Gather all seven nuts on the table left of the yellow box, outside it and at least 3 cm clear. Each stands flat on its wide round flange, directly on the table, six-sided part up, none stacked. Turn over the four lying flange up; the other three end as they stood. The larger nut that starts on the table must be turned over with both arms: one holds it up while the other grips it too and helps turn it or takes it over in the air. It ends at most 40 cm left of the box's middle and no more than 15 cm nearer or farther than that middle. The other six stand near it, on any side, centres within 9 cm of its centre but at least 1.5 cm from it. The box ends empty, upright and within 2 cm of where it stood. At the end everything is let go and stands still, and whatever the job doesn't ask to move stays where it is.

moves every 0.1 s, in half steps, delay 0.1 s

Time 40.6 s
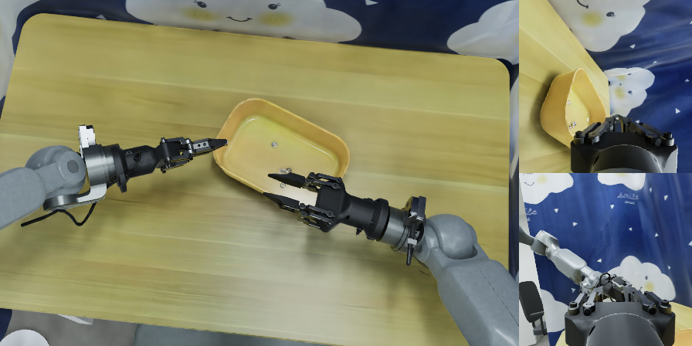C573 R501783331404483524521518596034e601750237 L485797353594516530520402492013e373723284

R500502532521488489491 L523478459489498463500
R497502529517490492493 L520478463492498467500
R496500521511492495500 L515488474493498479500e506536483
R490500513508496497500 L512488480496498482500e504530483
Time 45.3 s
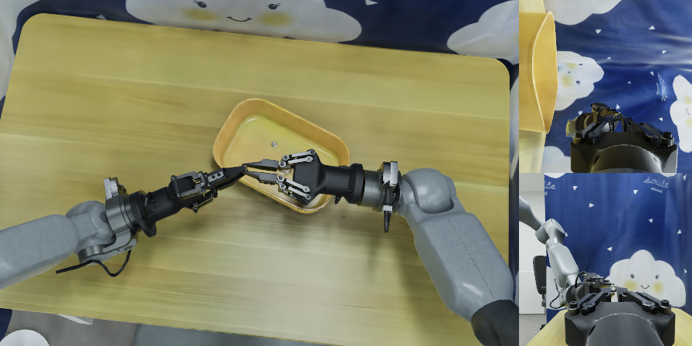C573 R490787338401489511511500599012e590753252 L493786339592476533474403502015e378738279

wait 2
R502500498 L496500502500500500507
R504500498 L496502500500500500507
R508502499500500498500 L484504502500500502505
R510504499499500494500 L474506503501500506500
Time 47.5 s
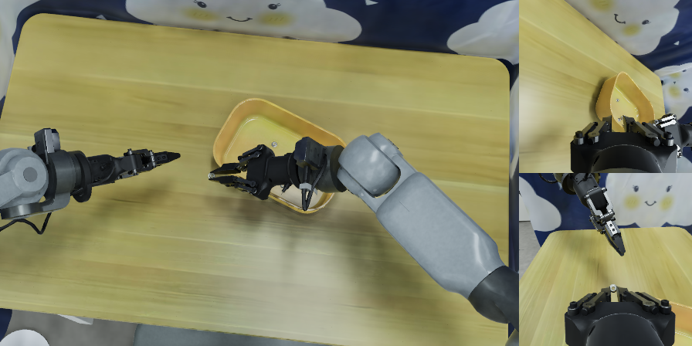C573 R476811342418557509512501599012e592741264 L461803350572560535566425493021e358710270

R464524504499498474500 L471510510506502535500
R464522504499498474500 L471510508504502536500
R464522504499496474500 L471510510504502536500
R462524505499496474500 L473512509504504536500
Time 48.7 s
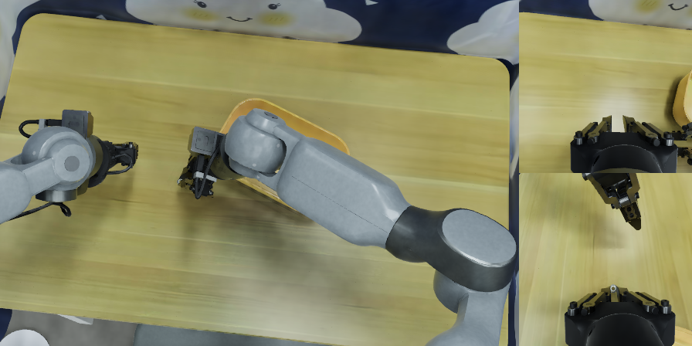C573 R462827344454589505512501599013e568734287 L440812357517590541598487489021e363708278

R494518501e484486514 L490504503501502512500
R498516500500500496500e486482516 L494502503501502510500
R503512506 L492502503501502508500
R500512504 L496502502501502508500
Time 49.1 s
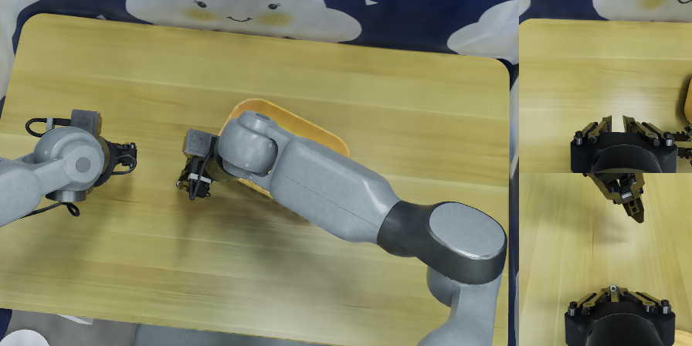C573 R461830344456590504512501599013e565732289 L438813357510590542599495488021e365708281

R500514502 L495502505503502508500
R502514500e493486509 L499502504503502506500
R502510500e495484511
R505502505
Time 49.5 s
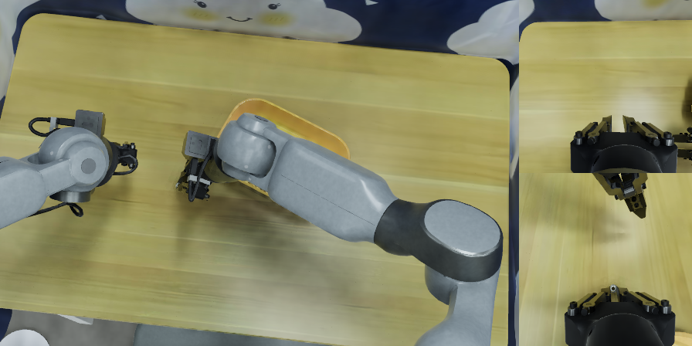C573 R461832343456590504512501599013e564732289 L437813358506590543599500488021e366709282

R503498506
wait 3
R500502502
R500504502
R500506502
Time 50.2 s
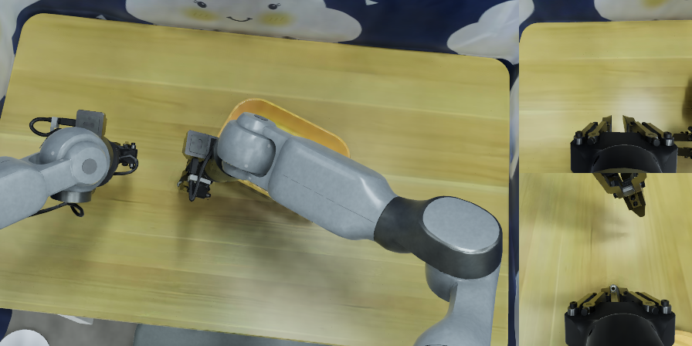C573 R461832344457590505512501599013e564730290 L437813358506590543599500487021e366709282

R500506500e493484511
R500506498e493480511
R502506502
R500506502
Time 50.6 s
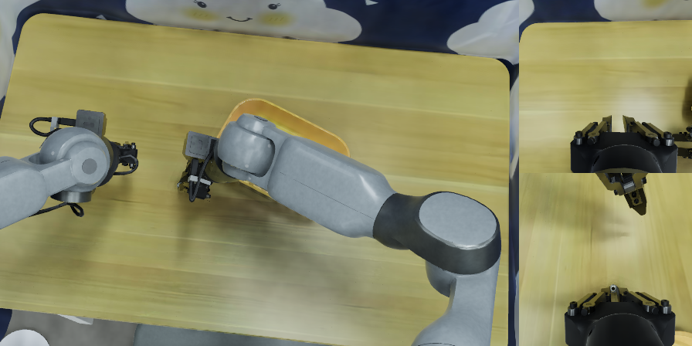C573 R461833344456590505512501599013e563728291 L437813358506590543599500487021e366709282

R500506500
R500506500e493488509
R500508500e493484509
R502506502
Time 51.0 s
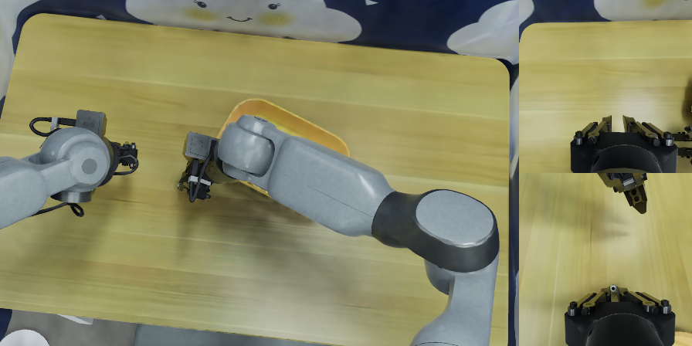C573 R461834344456590504512501599013e563727292 L437813358506590543599500487021e366709282

R502504502
R500504500
R500506500
R500508498e491488507
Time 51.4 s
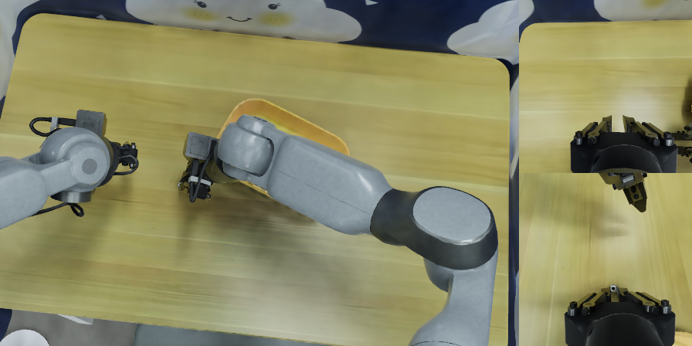C573 R461835344456590505512500599013e562726293 L437813358506590543599500487021e366709282

R500500500
R500500500500500500500
hold
hold
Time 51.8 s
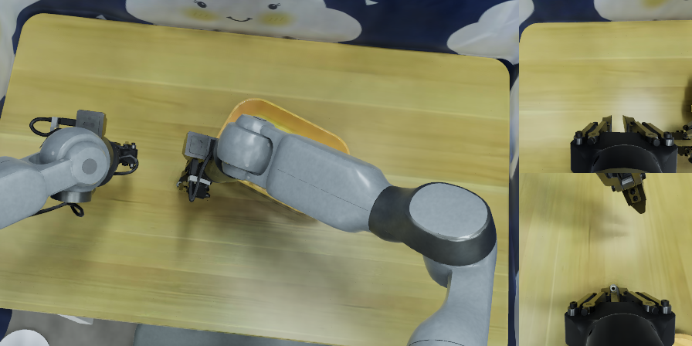C573 R461835345456590505512500599013e561724294 L437813358506590543599500487021e366709282

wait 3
R500500500500500500514
hold
R500500498500500500505
hold
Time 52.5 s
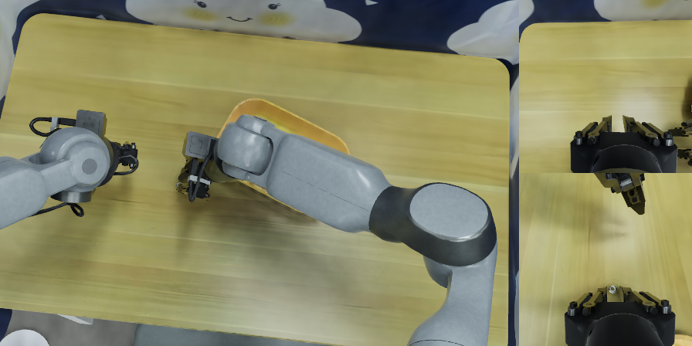C573 R460835345455589505512500599023e562724294 L437813358506590543599500487021e366709282

R502496498e499482506
R502490500e499478510
R506470503
R502452504502496500500
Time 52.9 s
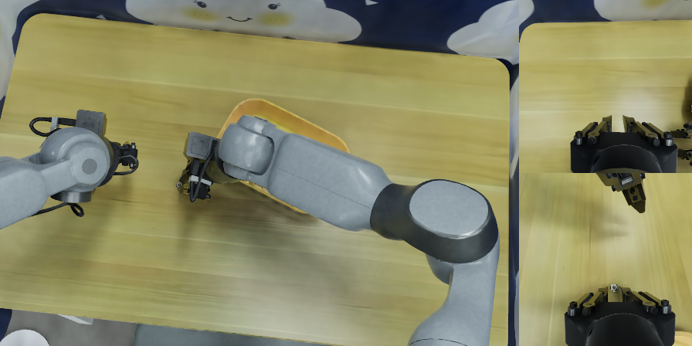C573 R461834344456590505512501599021e562722295 L437813358506590543599500487021e366709282

R523432509502490498500
R542418511501486496500
R567416522503482492500e532402512
R579420522503478492500e529396508
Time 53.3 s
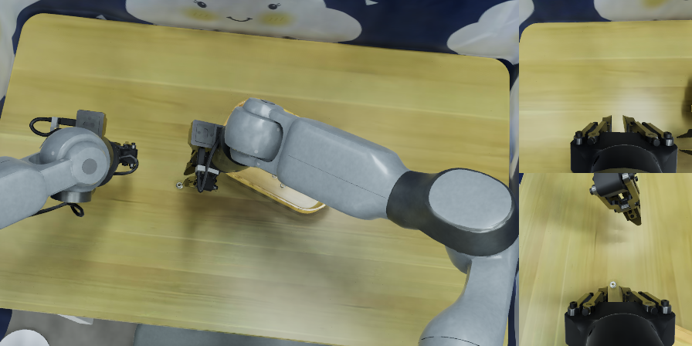C573 R466821344457590501505501600021e566712296 L437813358506590543599500487021e366709282

R584442526505478491500
R584468524505482491500
R575484517503486492500
R575494519503486492500
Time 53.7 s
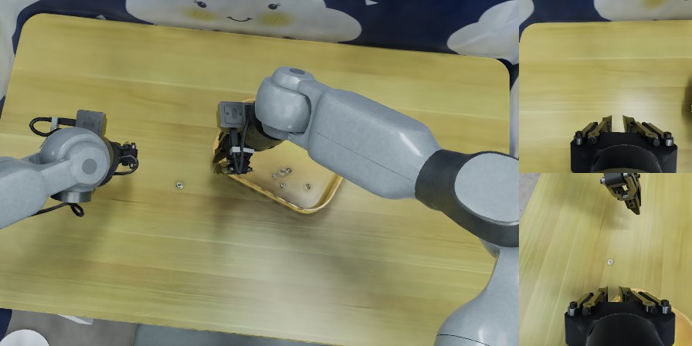C573 R481812347462592496490500599021e571699296 L437813358506590543599500487021e366709282

R575500519503484494500
R577506519501486494500
R575518517501486494500
R571530517501486492500
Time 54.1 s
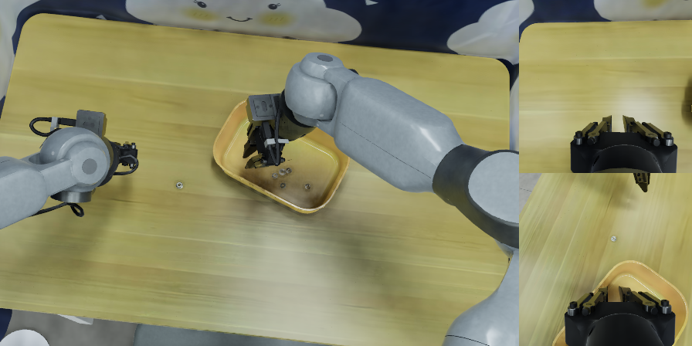C573 R495813349466594493478500598021e574696295 L437813358506590543599500487021e366709282

R566538512501486492500
R554540510501486494500
R541536505500488496500
R533530504500492496500
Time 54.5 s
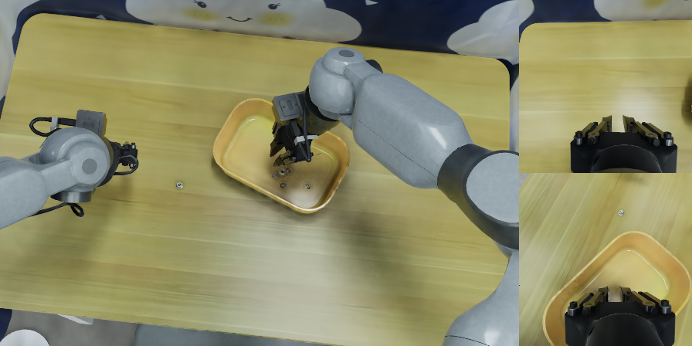C573 R507820352471595491469500595021e574698295 L437813358506590543599500487021e366709282

R527526503500494496500
R522520501500494496500
R516514502500494498500
R512512503
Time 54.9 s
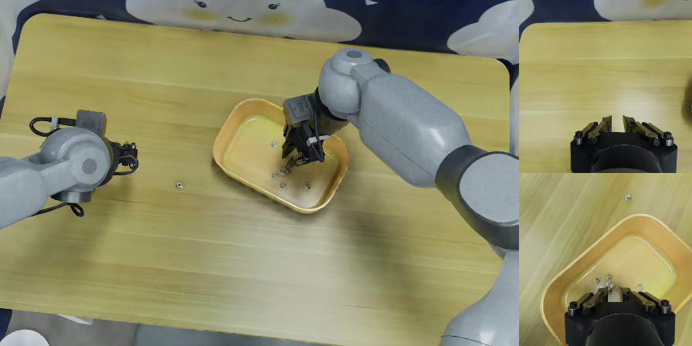C573 R512824353473596490465500594021e573700295 L437813358506590543599500487021e366709282

R510510501500496498500
R510510499
R508508501500496498500
R510510501
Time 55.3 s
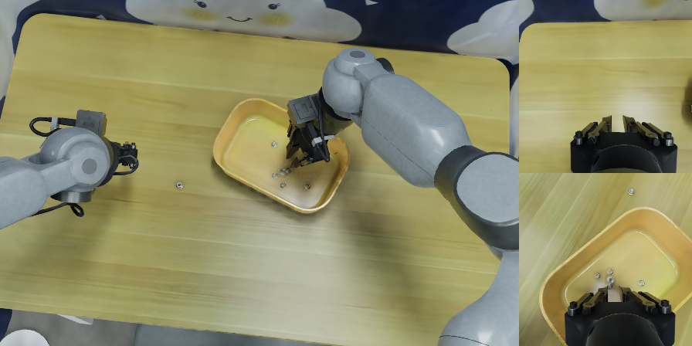C573 R514826353474596489463501593021e573701296 L437813358506590543599500487021e366709282

R510510501502496498500e502512498
R506506499
hold
hold
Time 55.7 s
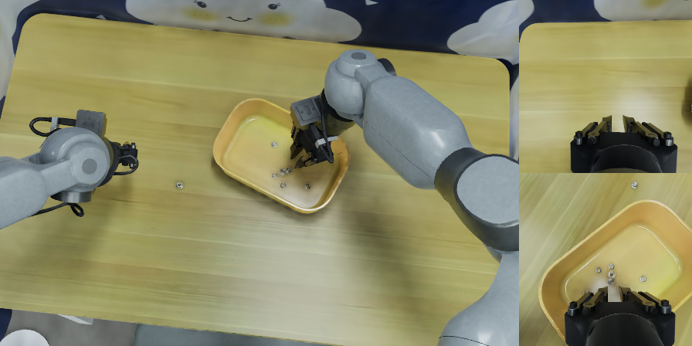C573 R516828354475596489461500592021e573703295 L437813358506590543599500487021e366709282

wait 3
R496504499
R494508497
R491510495
R489510495
R489510495
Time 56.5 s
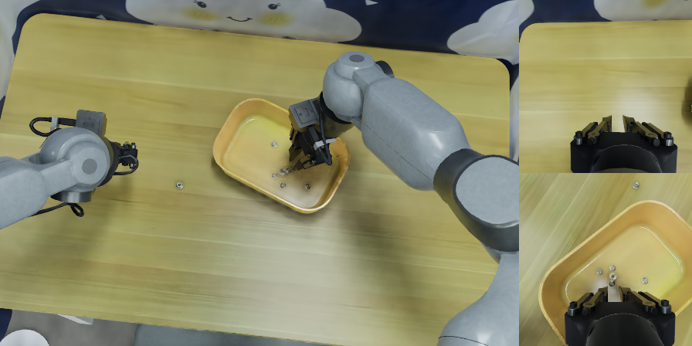C573 R515829353475596489461500592021e573703295 L437813358506590543599500487021e366709282

R489510493
R491510495
R494512497
R498514500
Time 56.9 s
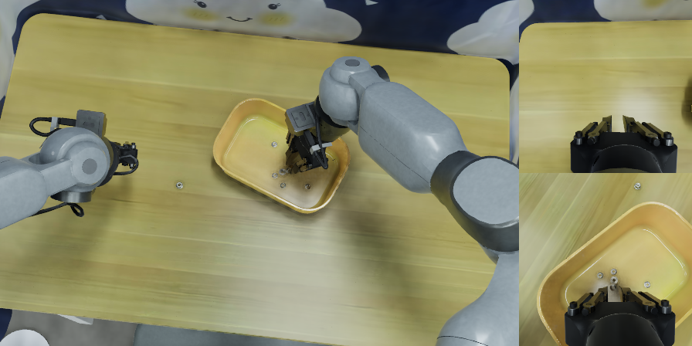C573 R514831351475596489461500592021e572704295 L437813358506590543599500487021e366709282

R500510502
R500508502
R498506502
R498508502
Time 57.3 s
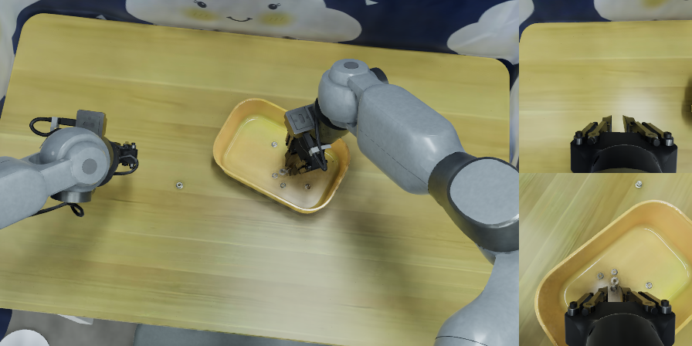C573 R513832351475596489461501592021e572705295 L437813358506590543599500487021e366709282

R500508502e500514498
R500508502e500514498
R498504500
R502504502
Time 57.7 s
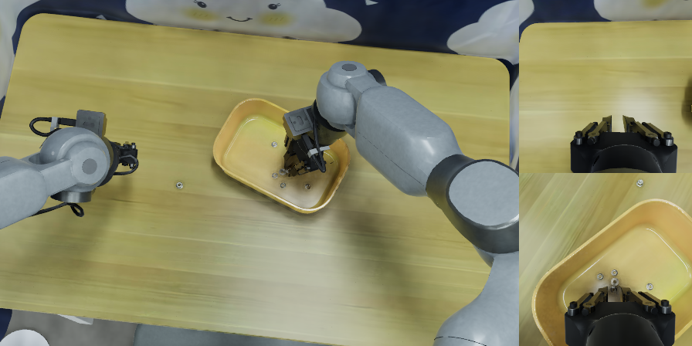C573 R513834351475596489460500592021e572707295 L437813358506590543599500487021e366709282

R502504504
R502506504
R500500500
R500500500
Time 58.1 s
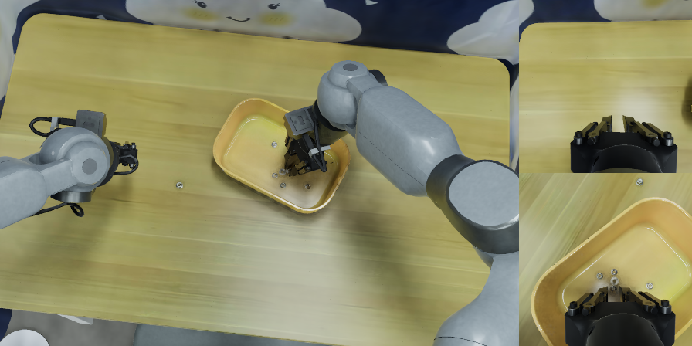C573 R513834351475596489461500592020e572707295 L437813358506590543599500487021e366709282

R500498500
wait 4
R500490502
R500480502
R500472502
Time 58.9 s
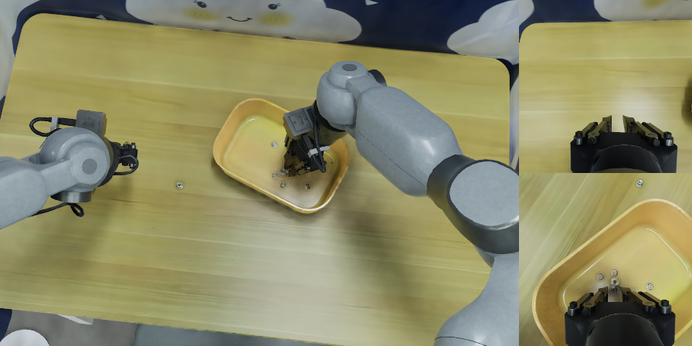C573 R513833351475596489461500592020e572707295 L437813358506590543599500487021e366709282

R500472502
R500482502
R498492502
hold
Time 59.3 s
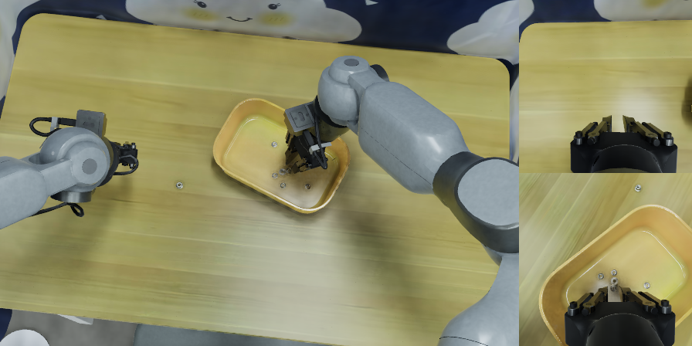C573 R514829351476596489461500592020e573704295 L437813358506590543599500487021e366709282

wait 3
R498504502
R499512504
R498512502
R498512498
R498514500
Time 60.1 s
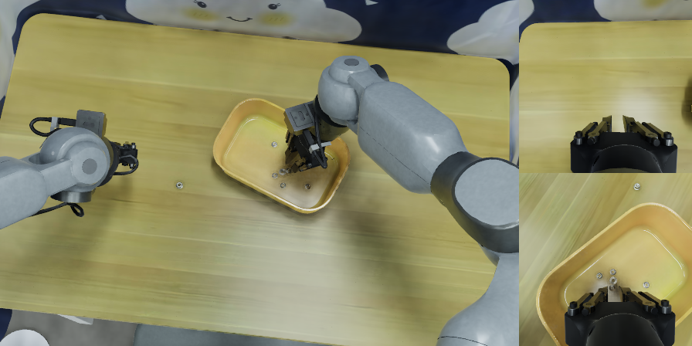C573 R513830352475596489461500592020e573705295 L437813358506590543599500487021e366709282

R500516500
R500514500
R500512500
R500512500
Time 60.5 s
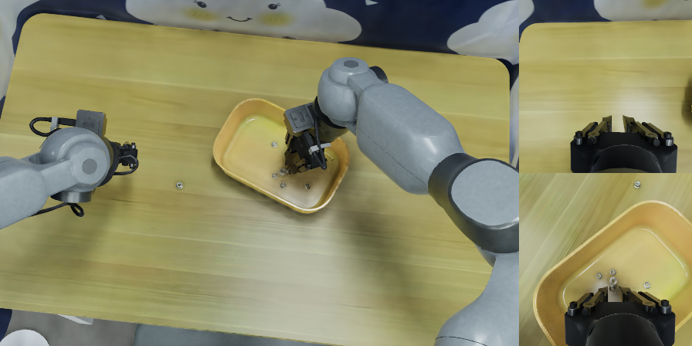C573 R513832352475596489461500592020e572706295 L437813358506590543599500487021e366709282

R500510500
R500508500
R500506500500498500487
R502504498500498500487
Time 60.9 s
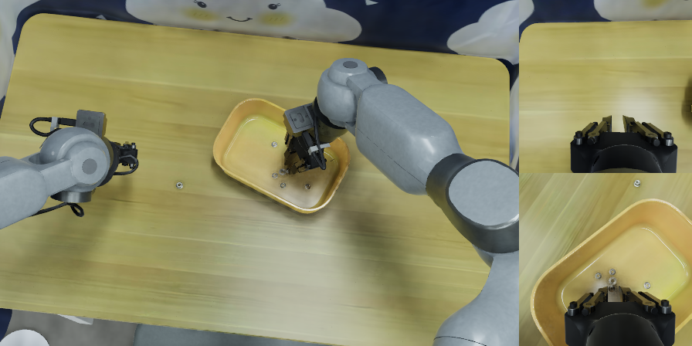C573 R513833352475596489461500592018e571707295 L437813358506590543599500487021e366709282

R502504498500500500492
R502504498
hold
hold
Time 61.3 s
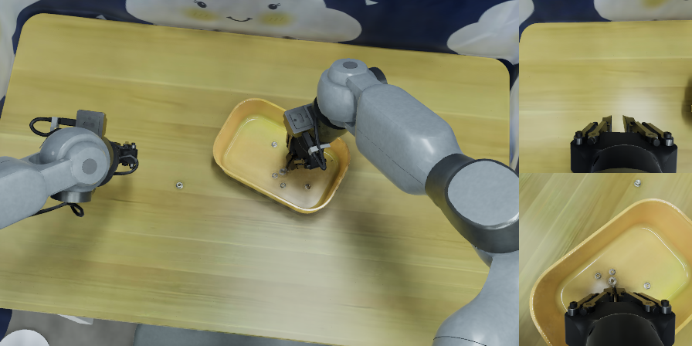C573 R513833352475596489461500592005e571707295 L437813358506590543599500487021e366709282

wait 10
R500500500500500500510
R500500500500500500510
R500490498500500500513
R500480500500500500509
R498472502500500500506
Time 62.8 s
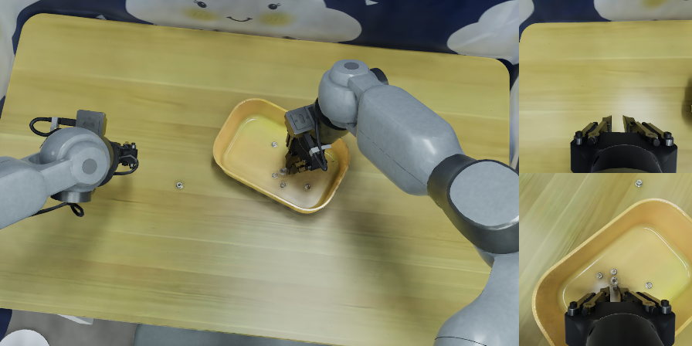C573 R513833351475596489461501592017e572707295 L437813358506590543599500487021e366709282

R499468508
R497476508
R497486508
R495490507
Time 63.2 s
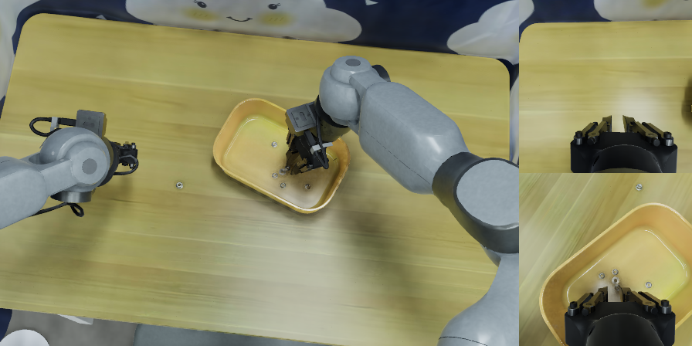C573 R514830351475596488461501592021e573705295 L437813358506590543599500487021e366709282

R495492507
R495492507
R495492507
R497492506
R499494504
hold
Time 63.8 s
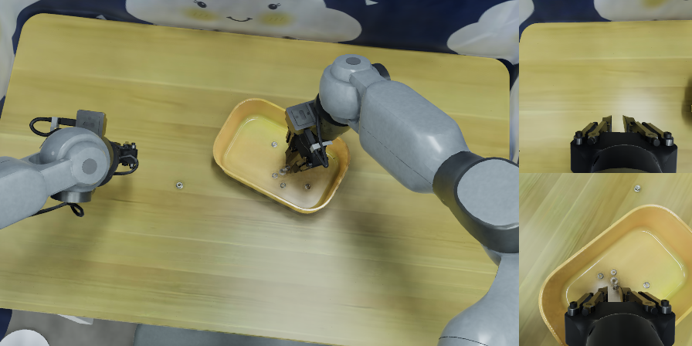C573 R514829352475596489461501592021e573704295 L437813358506590543599500487021e366709282

hold
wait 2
R498508502
R497514504
R496514502
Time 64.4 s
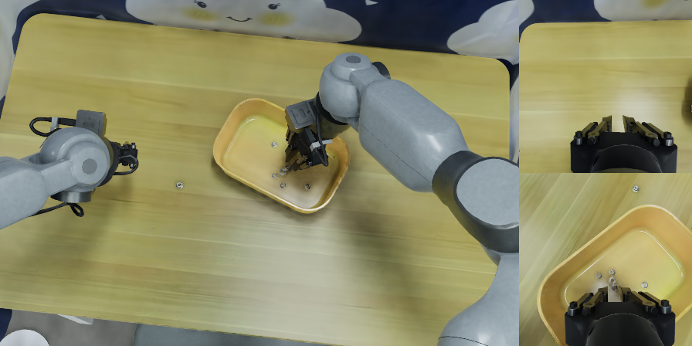C573 R513829352475596489461500592021e573704295 L437813358506590543599500487021e366709282

R496514500500498500500
R498514500
R500518500
R500518500
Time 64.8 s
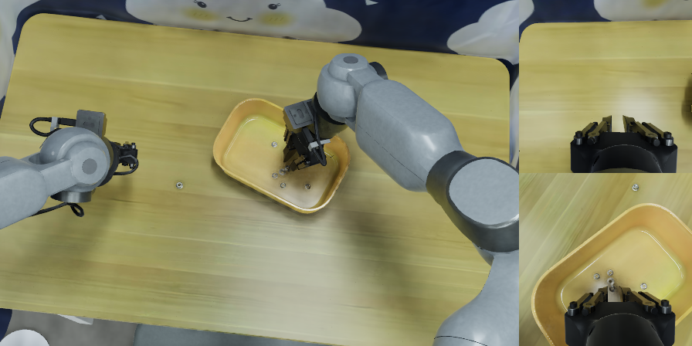C573 R513831353475596489460500592021e571706296 L437813358506590543599500487021e366709282

R500516500
R502514498
R502510498
R502508498
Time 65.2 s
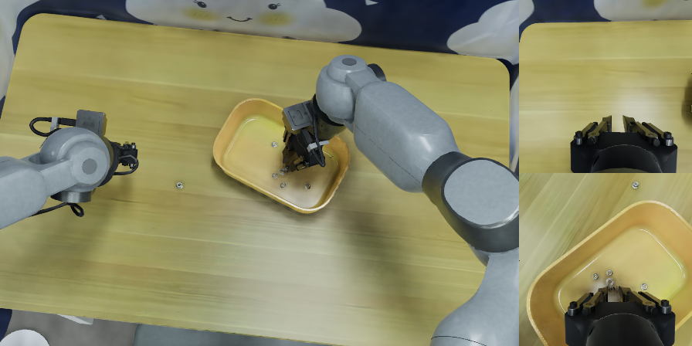C573 R512833353475596489460500592021e570707296 L437813358506590543599500487021e366709282

R502506500502500498487
R504506500500500498487
R501504496500500500491
hold
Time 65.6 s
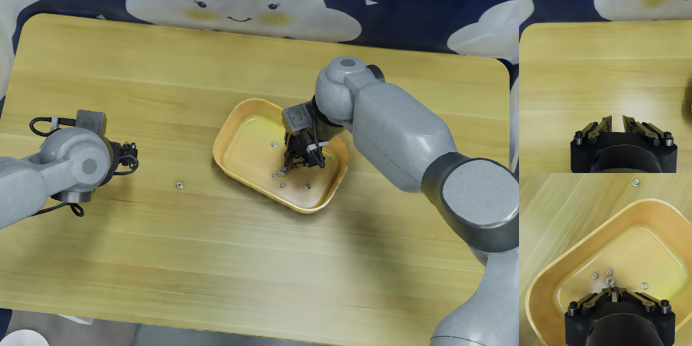C573 R513833353475596489460500592010e570708296 L437813358506590543599500487021e366709282

hold
hold
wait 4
R502492498 L506498497497500494500
R502482498 L511496495497500490500
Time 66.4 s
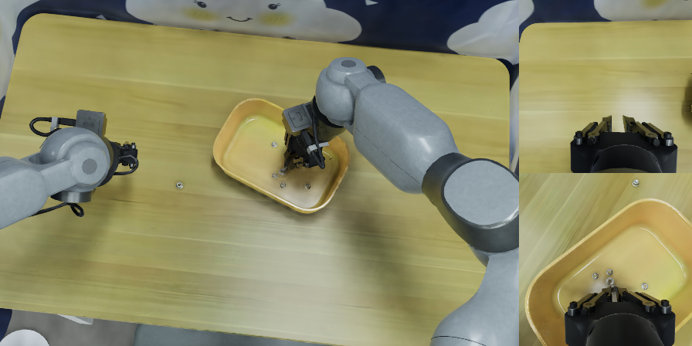C573 R512834353475596489460500592010e571707296 L437813358506590543599499487021e365708282

R498466498499502504500 L515490494497500478500
R496454502499504510500 L523486491496502470500
R492454501498506518500 L521484487494502466500
R490460497497508525500 L527484487492502465500
